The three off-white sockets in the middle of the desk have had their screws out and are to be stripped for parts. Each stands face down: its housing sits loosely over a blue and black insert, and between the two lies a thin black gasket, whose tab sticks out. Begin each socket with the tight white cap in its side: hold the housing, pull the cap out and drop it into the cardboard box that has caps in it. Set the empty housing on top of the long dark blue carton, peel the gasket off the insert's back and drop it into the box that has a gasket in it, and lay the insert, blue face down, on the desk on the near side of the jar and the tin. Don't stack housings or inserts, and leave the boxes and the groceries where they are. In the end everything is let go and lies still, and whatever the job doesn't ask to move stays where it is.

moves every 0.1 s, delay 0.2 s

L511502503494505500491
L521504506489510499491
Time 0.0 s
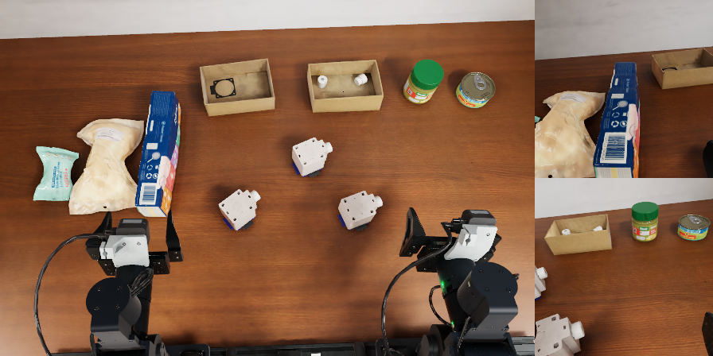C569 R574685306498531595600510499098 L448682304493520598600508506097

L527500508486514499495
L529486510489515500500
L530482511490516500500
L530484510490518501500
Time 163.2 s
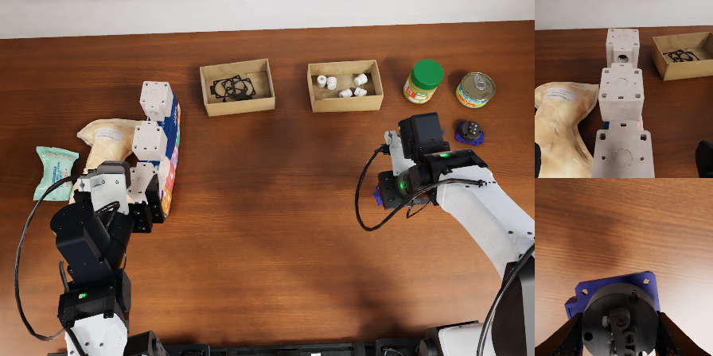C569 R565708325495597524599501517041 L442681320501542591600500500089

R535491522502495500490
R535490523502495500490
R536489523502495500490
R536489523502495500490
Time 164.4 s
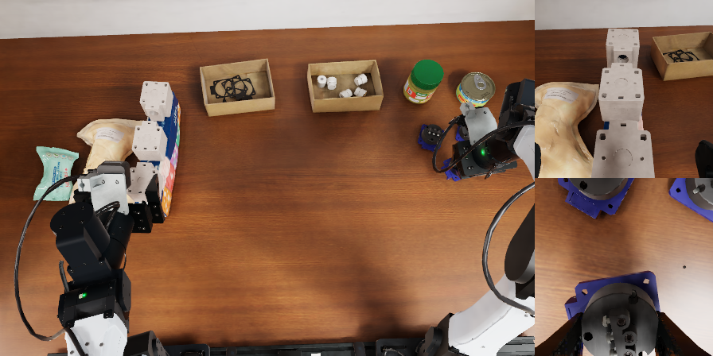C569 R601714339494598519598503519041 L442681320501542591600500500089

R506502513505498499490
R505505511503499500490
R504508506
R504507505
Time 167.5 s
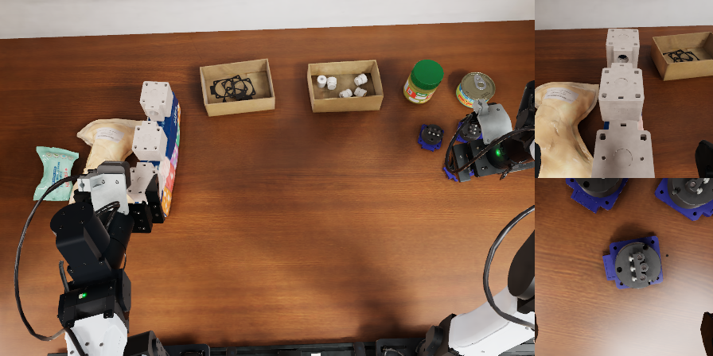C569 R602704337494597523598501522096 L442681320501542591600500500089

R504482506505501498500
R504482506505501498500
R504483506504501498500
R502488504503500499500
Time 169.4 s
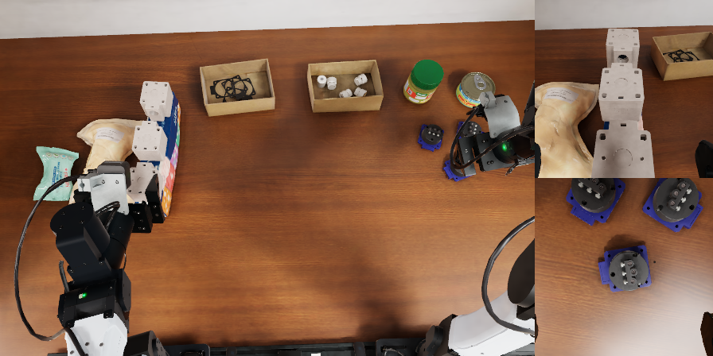C569 R603699339495596528598499521096 L442681320501542591600500500089

done
